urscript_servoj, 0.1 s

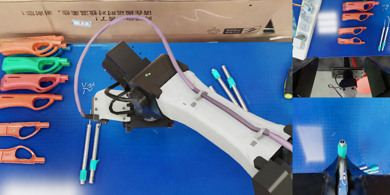R joints 46 121 96 -58 0 -49, 300 -31 60, 8 9 -99, 99 9 9, 8. L joints 12 86 111 -88 5 10, 273 356 317, 46 1 -89, 1 -100 0, 87. Camera 52 -9 817, 36 2 -93, 5 -100 0
servoj([0.8103, 2.1097, 1.6684, -1.0091, 0.0008, -0.8521]) # right
rq_move(233) # right
servoj([0.2008, 1.4974, 1.9293, -1.5316, 0.0906, 0.1736]) # left
rq_move(0) # left

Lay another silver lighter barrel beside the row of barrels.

servoj([0.9952, 2.0747, 1.6599, -1.0134, 0.0124, -1.3460]) # right
rq_move(255) # right
